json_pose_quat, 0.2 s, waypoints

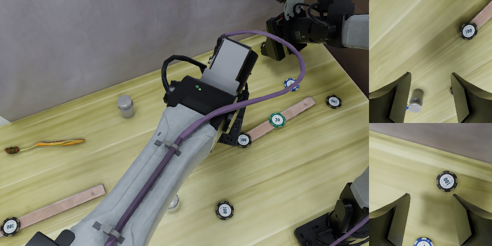R 453 -351 59, 72 25 -65, 28 -96 -6, 62. L 273 -68 137, 37 -28 -88, -63 -78 -2, 60. Camera 56 80 702, 40 -18 -90, -41 -91 0
{"right": {"position": [0.453, -0.351, 0.059], "rotation": [0.085, -0.901, -0.115, -0.410], "gripper": 0.062}, "left": {"position": [0.273, -0.068, 0.137], "rotation": [0.071, 0.914, -0.327, 0.230], "gripper": 0.060}}

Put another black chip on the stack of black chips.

{"right": {"position": [0.487, -0.363, 0.047], "rotation": [0.072, -0.874, -0.127, -0.464]}, "left": {"position": [0.270, -0.140, 0.102], "rotation": [0.110, 0.861, -0.444, 0.222]}}
